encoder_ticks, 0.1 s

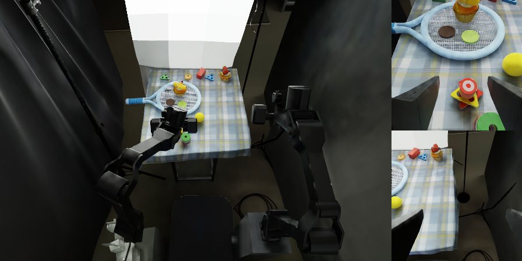R joints -1 70 74 -45 -1 1, 352 -253 283, 76 1 -65, -2 -100 -3, 86. L joints -26 98 58 -2 -21 -18, 433 109 104, 78 2 -63, 2 -100 -1, 52. Camera -132 23 927, 53 0 -85, -1 -100 0
2037,2843,2891,1542,2036,2064,86,1752,3169,2702,2029,1809,1846,52

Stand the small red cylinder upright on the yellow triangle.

2037,2843,2891,1542,2036,2064,86,1746,3103,2682,1982,1804,1841,52
